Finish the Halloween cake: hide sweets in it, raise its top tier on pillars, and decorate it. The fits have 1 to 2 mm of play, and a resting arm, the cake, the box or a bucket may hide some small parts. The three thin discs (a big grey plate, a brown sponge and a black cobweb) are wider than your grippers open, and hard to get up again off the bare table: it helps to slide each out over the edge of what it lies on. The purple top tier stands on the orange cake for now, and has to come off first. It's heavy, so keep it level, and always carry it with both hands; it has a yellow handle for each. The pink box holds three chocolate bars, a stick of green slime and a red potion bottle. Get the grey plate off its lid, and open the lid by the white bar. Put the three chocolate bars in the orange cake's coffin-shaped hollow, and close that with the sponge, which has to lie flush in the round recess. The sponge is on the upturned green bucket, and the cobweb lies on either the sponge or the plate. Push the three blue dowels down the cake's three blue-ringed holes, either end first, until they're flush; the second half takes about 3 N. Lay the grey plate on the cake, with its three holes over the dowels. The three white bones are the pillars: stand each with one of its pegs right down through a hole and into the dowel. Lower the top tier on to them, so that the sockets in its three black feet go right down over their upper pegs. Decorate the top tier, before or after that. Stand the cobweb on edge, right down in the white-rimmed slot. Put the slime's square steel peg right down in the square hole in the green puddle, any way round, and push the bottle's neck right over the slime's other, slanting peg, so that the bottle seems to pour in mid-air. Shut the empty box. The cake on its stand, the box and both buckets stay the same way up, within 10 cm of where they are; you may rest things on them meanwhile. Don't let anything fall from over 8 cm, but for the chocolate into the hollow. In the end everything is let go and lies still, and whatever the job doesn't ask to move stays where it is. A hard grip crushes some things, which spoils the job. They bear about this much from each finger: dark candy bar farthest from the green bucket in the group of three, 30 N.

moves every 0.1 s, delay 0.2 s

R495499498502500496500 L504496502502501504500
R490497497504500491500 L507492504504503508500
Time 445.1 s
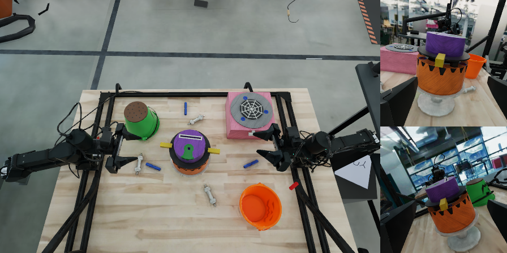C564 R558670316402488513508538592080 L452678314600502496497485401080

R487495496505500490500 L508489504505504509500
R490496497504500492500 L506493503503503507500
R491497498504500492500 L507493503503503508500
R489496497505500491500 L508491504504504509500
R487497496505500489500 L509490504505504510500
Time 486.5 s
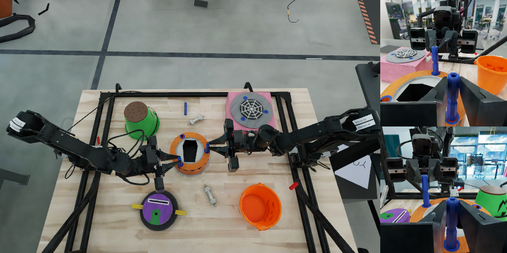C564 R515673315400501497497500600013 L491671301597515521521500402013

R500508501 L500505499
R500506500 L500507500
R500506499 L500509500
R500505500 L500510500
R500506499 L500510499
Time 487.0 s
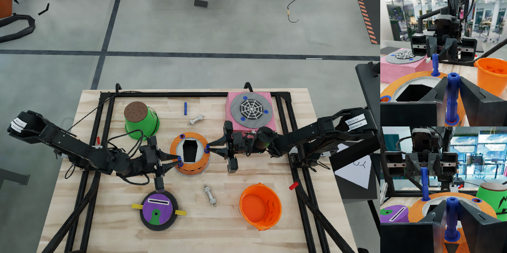C564 R515676315400501498498500600013 L491672301597514521521499402013

R500505500 L500505499
R500505500 L500505499
R500504500 L500504499
R500502500 L500504500
L500505500
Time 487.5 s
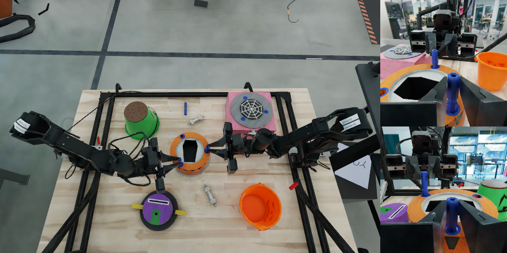C564 R515679315400501498498500600013 L491676300597515521521500402013

L500505500
L500505499
L500505499
L500505500
L500505500
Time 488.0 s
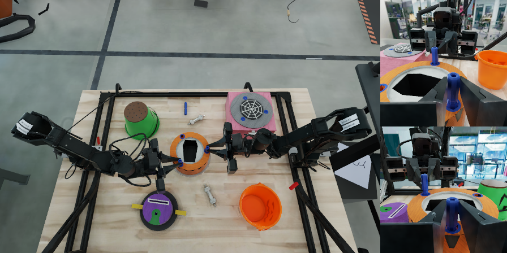C564 R515679315400501498498500600013 L491678300597515521521500402013

L500503500
hold
hold
hold
hold
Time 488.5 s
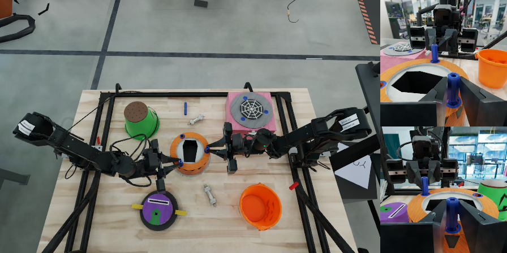C564 R515679315400501498498500600013 L491679300597515521521500402013

R500500501500501500514 L500500499500500500514
R500501500500501500514 L500500500500500500514
R500500500500500500512 L500500500500500500512
hold
hold
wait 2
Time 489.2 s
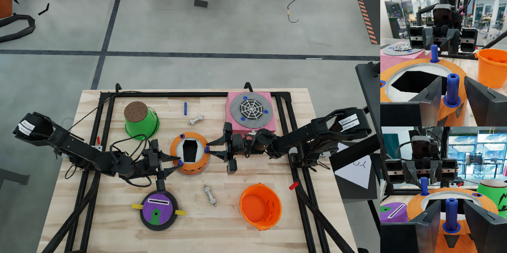C564 R515679315400501498498500600025 L491679300597516520521500402025

R499498500500501493500 L500497500499500507500
R499495500500502486500 L500494500497500513500
R499495500500502483500 L500492500496500516500
R500495501500502483500 L500493500496500517500
R500494501500502483500 L500491499497500516500
R500495501500502482500 L499493500497500517500
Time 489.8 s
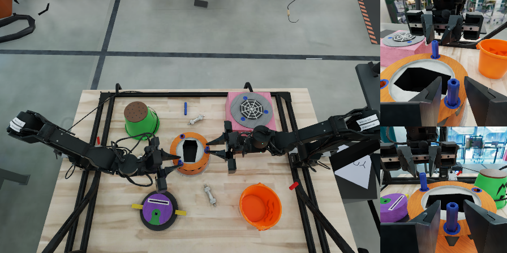C564 R515677315402522500500500600025 L492677301591535520522500402025

R500494500499502482500 L499492500496500516500
R500494500499502482500 L499494500496500517500
R501496500500502482500 L500496500498500510475
R501496501500502483500 L500499500499500503475
R500497500500501490475 L500506500500500500486
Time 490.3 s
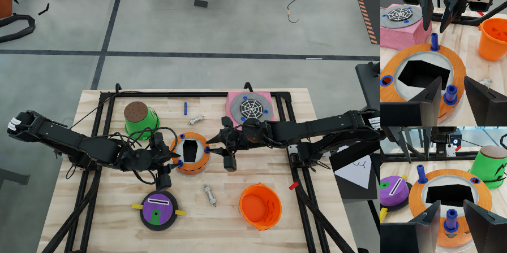C564 R515674315414551503503500600025 L491673300578559518522500402015

R500498500500500497475 L500510500
R500505501500500499486 L499515500
R500509500 L499516500501500502500
R500509500 L499513500
R501510501 L498514500
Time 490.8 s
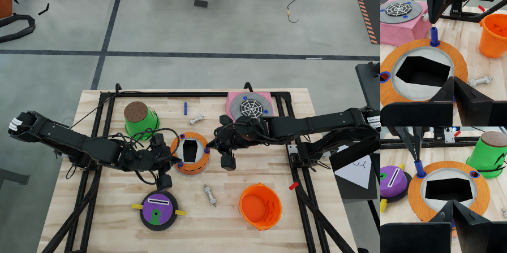C564 R515674315419559504504500600000 L492676300580558518522499403000

R501510500 L498515500
R501510500500500499500 L500512500
R502511501 L499511500
R502512500 L499510500
R501510500500500498500 L499510500500500502500
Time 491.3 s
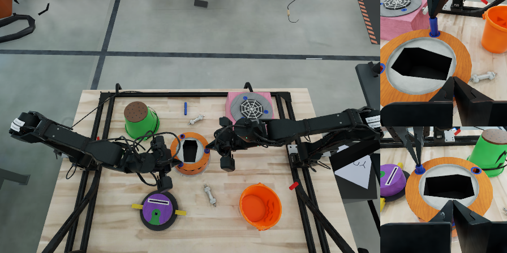C564 R516678315419559504504499600000 L491682301578559518522501402000

R501509500 L499510500
R501509500 L500507500
R501508500 L500507500
R501507500 L499507500
R501506501 L498507500
